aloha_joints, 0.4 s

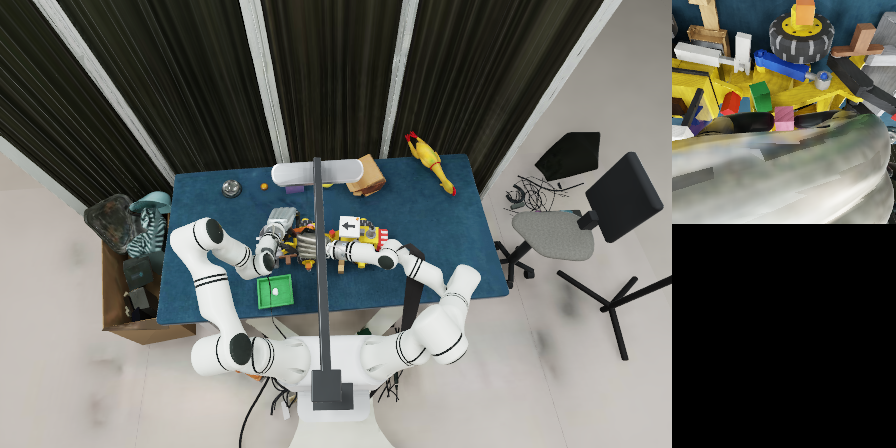R joints 39 -109 63 -95 78 25 94, 398 56 154, 51 1 -86, -3 100 0, 17, tips -5 93 118, -20 109 146, -18 82 83, -33 77 73, -53 77 67. L joints -88 -72 5 -110 -1 56 17, 442 100 149, -5 -47 -88, 100 0 -5, 14, tips -6 97 131, 14 110 157, 19 77 104, 39 77 99, 54 76 80. Camera -154 7 1356, 45 -3 -89, -6 -100 0
[-1.539, -1.249, 0.088, -1.922, -0.016, 0.985, 0.304, 0.14, -0.006, 0.097, 0.131, 0.014, 0.110, 0.157, 0.019, 0.077, 0.104, 0.039, 0.077, 0.099, 0.054, 0.076, 0.080, 0.685, -1.902, 1.091, -1.657, 1.354, 0.434, 1.641, 0.17, -0.005, 0.093, 0.118, -0.020, 0.109, 0.146, -0.018, 0.082, 0.083, -0.033, 0.077, 0.073, -0.053, 0.077, 0.067]

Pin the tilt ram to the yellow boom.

[-1.539, -1.249, 0.088, -1.922, -0.017, 0.985, 0.304, 0.19, -0.006, 0.097, 0.131, 0.014, 0.110, 0.157, 0.019, 0.077, 0.104, 0.039, 0.077, 0.099, 0.054, 0.076, 0.080, 0.681, -1.898, 1.095, -1.688, 1.301, 0.442, 1.701, 0.26, -0.005, 0.092, 0.119, -0.020, 0.111, 0.146, -0.018, 0.082, 0.083, -0.033, 0.077, 0.073, -0.053, 0.077, 0.067]
